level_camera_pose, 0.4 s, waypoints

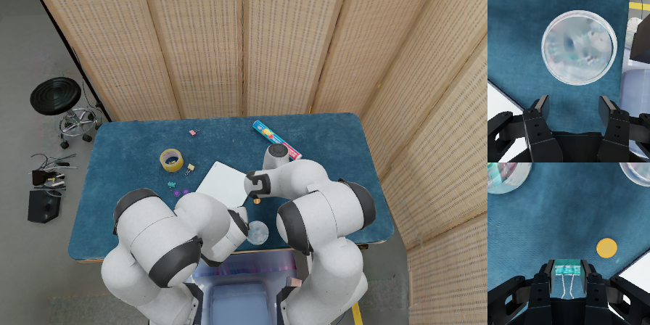R 124 1188 552, -1 100 1, -94 -1 -34, 29. L -8 1208 365, 31 95 5, 18 -1 -98, 55. Camera 1252, 1 87 50, 100 -1 0
R531797388499600501406499466029 L498802341531595505518499402055

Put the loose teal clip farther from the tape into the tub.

R532794385500600500406500466000
